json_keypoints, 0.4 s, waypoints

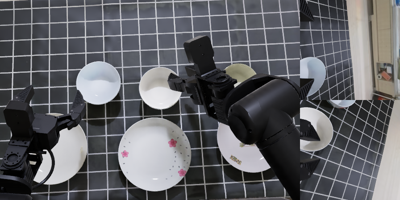R 395 -85 102, 42 29 -86, 39 -91 -11, 38. L 368 225 148, 80 -14 -59, -16 -99 1, 108. Camera 150 9 1040, 19 -1 -98, -5 -100 0
{"right": {"points": [344.4, -119.6, 205.2, 383.1, -58.5, 105.1, 406.2, -111.8, 98.5]}, "left": {"points": [271.8, 241.7, 218.6, 357.2, 161.9, 149.2, 378.0, 287.9, 147.3]}}

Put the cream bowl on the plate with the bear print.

{"right": {"points": [342.8, -114.3, 152.5, 381.7, -53.1, 52.5, 404.9, -106.8, 45.9]}}
